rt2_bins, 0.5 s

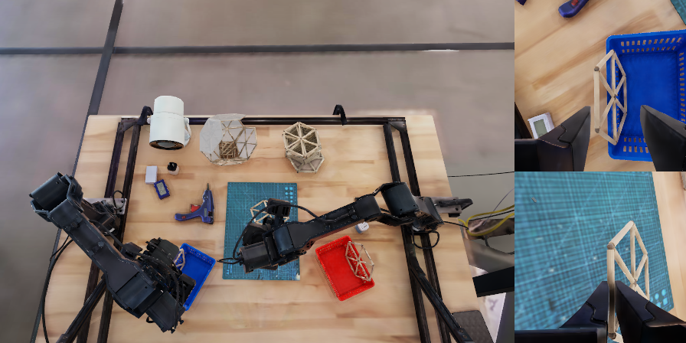R -22 -11 78, 55 22 -81, 83 -21 51, 4. L -148 251 151, 36 -2 -93, -48 -86 -17, 33. Camera -305 15 1054, 42 0 -91, -1 -100 0

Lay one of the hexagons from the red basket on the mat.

0 118 130 100 143 188 132 255 122 134 126 130 128 129 143
